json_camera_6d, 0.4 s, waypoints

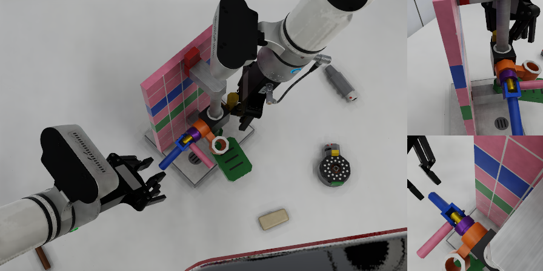R 55 -50 758, -30 33 89, 6 -93 37, 17. L -79 54 731, 52 -20 83, 65 72 -24, 22. Camera 831, 0 -36 -93
{"right": {"position": [0.055, -0.050, 0.758], "rotation": [-0.953, -0.161, -0.257, 0.058, -0.929, 0.365], "gripper": 0.017}, "left": {"position": [-0.079, 0.054, 0.731], "rotation": [0.550, -0.662, -0.509, 0.651, 0.722, -0.236], "gripper": 0.022}}

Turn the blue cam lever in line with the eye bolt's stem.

{"right": {"position": [0.053, -0.053, 0.752], "rotation": [-0.952, -0.161, -0.259, 0.058, -0.929, 0.365], "gripper": 0.000}, "left": {"position": [-0.079, 0.054, 0.731], "rotation": [0.550, -0.662, -0.508, 0.651, 0.722, -0.235], "gripper": 0.023}}
